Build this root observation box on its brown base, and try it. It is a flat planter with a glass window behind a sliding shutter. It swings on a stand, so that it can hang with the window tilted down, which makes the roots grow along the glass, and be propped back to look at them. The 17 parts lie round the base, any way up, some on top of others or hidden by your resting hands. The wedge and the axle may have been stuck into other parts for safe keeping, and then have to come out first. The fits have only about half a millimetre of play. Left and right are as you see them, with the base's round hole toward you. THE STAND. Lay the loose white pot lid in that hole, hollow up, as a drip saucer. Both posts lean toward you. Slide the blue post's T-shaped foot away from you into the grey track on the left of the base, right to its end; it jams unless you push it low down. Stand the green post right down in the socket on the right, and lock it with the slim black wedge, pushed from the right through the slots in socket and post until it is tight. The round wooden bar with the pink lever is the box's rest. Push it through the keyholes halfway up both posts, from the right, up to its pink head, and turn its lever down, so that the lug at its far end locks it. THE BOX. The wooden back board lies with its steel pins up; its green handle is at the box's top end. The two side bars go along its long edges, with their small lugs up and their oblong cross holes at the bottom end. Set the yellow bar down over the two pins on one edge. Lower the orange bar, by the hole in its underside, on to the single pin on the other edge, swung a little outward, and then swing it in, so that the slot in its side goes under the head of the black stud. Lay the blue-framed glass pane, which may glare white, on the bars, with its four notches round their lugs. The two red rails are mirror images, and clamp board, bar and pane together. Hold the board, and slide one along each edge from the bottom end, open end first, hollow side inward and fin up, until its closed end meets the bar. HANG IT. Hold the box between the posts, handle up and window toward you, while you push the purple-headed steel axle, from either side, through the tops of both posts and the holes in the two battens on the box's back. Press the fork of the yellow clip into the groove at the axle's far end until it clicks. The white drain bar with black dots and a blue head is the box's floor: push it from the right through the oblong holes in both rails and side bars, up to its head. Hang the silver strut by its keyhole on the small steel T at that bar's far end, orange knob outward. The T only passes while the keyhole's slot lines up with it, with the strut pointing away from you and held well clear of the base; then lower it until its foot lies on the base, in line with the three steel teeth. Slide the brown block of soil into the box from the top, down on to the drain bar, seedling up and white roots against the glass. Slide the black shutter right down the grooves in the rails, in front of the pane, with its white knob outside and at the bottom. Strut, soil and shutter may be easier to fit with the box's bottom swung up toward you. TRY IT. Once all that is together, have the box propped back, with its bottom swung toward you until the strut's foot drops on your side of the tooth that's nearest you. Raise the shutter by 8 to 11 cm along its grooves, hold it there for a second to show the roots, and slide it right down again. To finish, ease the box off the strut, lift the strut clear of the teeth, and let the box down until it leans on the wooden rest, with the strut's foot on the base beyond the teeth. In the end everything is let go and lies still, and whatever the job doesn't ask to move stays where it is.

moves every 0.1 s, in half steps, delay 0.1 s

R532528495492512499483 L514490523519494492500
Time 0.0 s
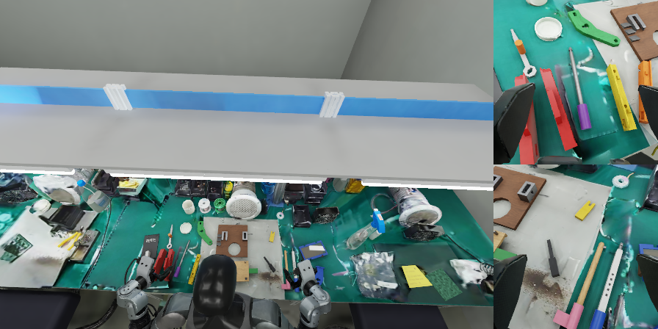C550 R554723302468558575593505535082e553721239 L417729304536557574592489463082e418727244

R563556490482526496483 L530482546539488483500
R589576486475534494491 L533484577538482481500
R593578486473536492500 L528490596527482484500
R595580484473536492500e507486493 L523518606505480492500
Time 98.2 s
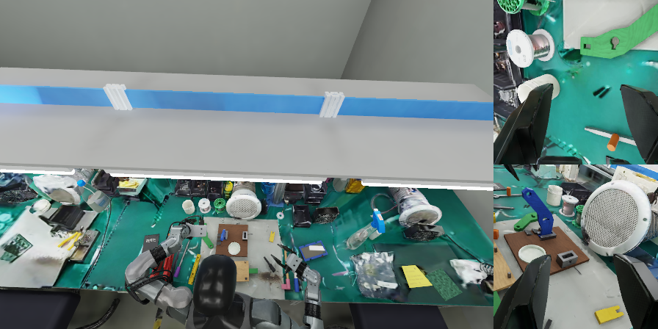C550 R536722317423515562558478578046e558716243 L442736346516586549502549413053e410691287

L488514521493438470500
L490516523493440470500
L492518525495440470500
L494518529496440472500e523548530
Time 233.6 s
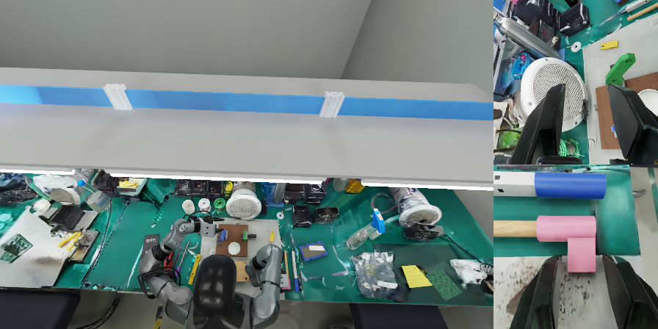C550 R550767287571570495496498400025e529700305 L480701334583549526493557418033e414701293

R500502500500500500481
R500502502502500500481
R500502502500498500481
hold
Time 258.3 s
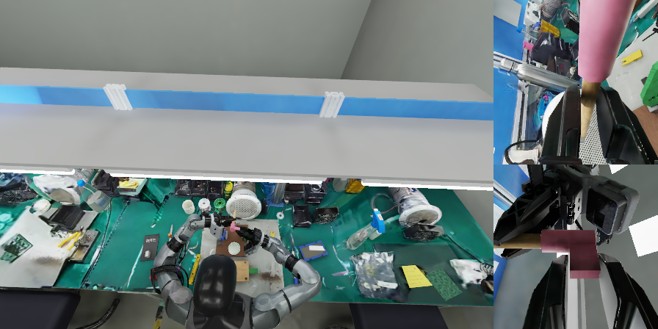C550 R493697329409467526499441419020e561695283 L492707341592535517482579441012e423710299

L500498500500500500513
hold
hold
hold
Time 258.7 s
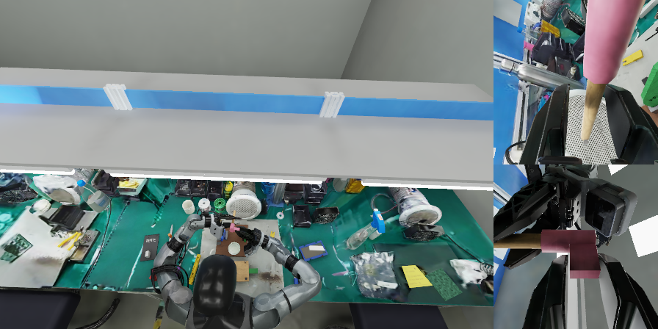C550 R493697328409467525499440420020e561695283 L492706341592534517482579441026e423710299

hold
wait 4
L490498497
L482494496
L477492494
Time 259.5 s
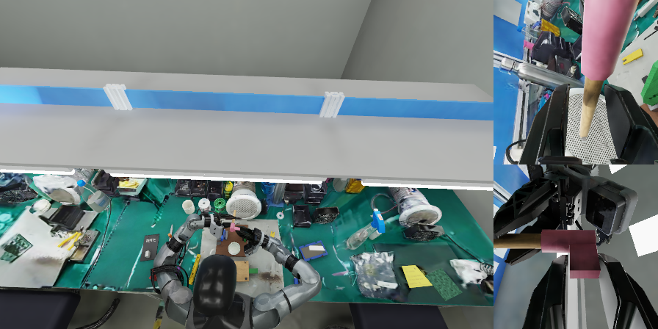C550 R493697329409467526499441420020e561695283 L491706341592535518482579441026e422710299

L479496492
L481496494
L483498493
L488498495
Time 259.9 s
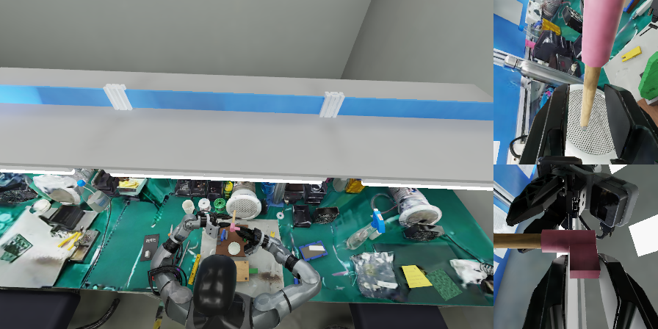C550 R493697329409467526499441420020e561695283 L488704340592535518482579442026e420709298

L488500495
L488500495
L486500495
L488500495
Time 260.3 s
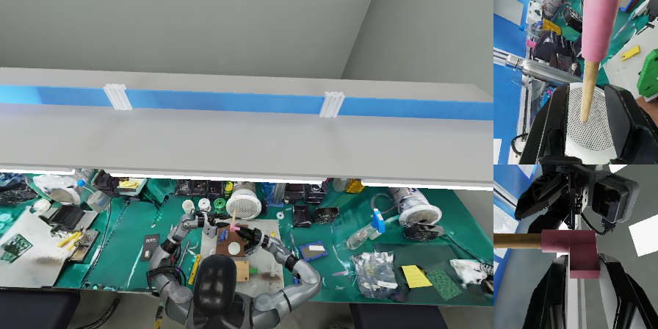C550 R493697329409467526499441420020e561695283 L486704340592535518482579442026e419708297

L490500495
L490502497
L492502497
L492502497
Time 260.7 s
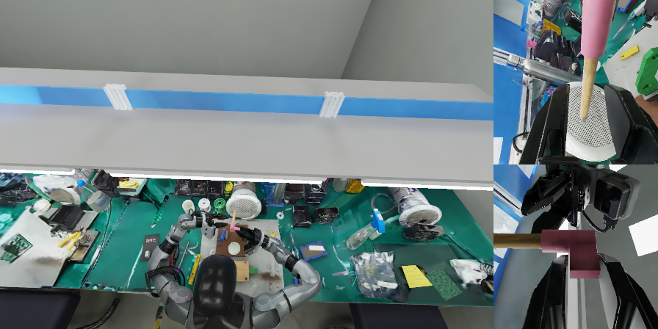C550 R493697329409467526499441420020e561695283 L484703339592534518481579442026e418708296

L490502497
L490502497
L490502497
L492502497
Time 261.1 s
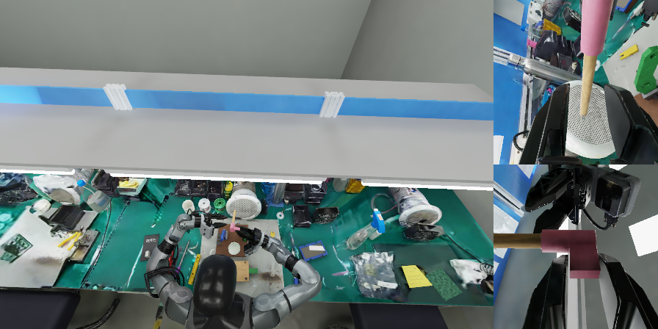C550 R493697329409467526499441420020e561695283 L483702339592534518482579442026e418708295

L492502497
L490502499
L490502499
L490502499
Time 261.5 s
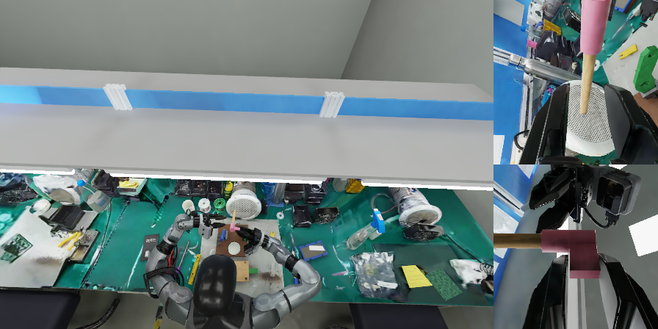C550 R493697329409467526499441420020e561695283 L482702338592534518481579442026e417708295

L494504499
L496504498
L498506498
L498506498
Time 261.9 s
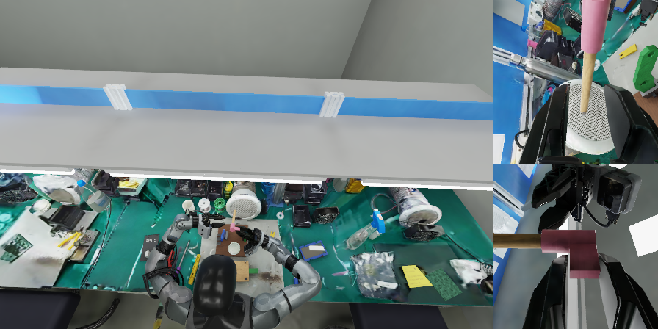C550 R493697329409467526499441420020e561695283 L481702338592534518482579442026e417707295

L498506500
L498504500
L498504500
L498504500
L498504500
L498504500
L498504500
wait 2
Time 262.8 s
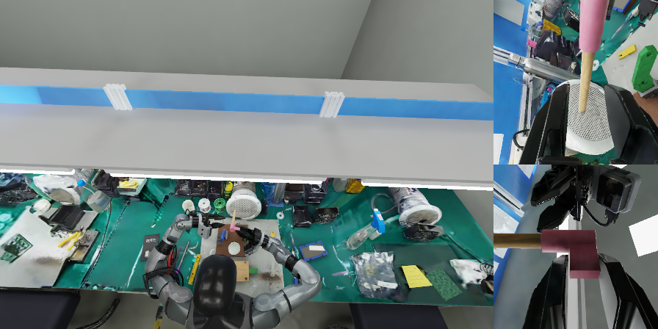C550 R493697329409467526499441420020e561695283 L481702338592534517482579441026e417708294

hold
hold
R511500491490500521490 L492516521486482495473
R520500480477502540490 L482532544471466490473
R532498479469502555490 L471552557463454489486
